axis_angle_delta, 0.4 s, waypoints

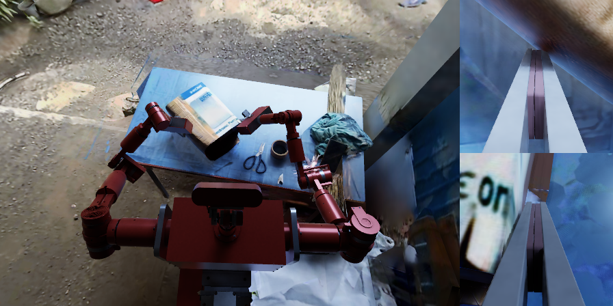R 590 -26 80, 40 58 -71, 77 -64 -9, 0. L 506 228 86, 22 -20 -95, -19 -97 16, 0. Camera -154 -14 1174, 46 2 -89, 3 -100 0

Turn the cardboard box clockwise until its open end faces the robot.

right position: -2.4 0.3 -0.1; rotation: 0.10 0.30 0.95 0.7
left position: 1.5 0.9 0.1; rotation: -0.85 -0.34 -0.41 1.0
